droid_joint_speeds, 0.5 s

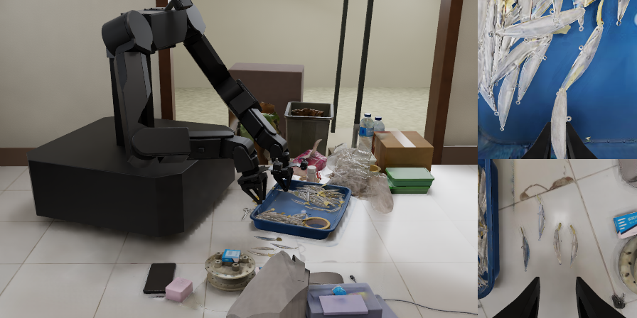R joints -23 27 50 -88 -40 -41 62, 439 -189 177, 35 1 -94, 1 -100 -1, 30. L joints 25 -25 -58 62 57 27 -44, 414 222 44, 22 -2 -97, -3 -100 1, 12. Camera 904 -1666 876, -32 88 -34, 94 34 0

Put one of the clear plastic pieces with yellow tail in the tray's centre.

[0.00, 0.00, 0.00, 0.00, 0.00, 0.00, 0.00, 0.70, 0.00, 0.00, 0.00, 0.00, 0.00, 0.00, 0.00, 0.97]
